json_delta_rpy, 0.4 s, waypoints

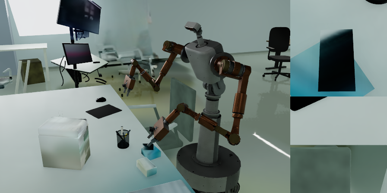R 433 -466 124, 31 -1 -95, 0 -100 2, 84. L 516 334 92, 60 -23 -77, -35 -94 0, 84. Camera 1010 1614 877, -32 -88 -34, -94 34 0

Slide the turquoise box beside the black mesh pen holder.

{"right": {"position": {"x": -0.1, "y": -0.1, "z": 0.0}, "rotation": {"roll": 0.0, "pitch": 0.0, "yaw": 0.1}}, "left": {"position": {"x": 1.5, "y": -0.1, "z": 8.4}, "rotation": {"roll": 0.1, "pitch": -0.3, "yaw": 0.3}}}
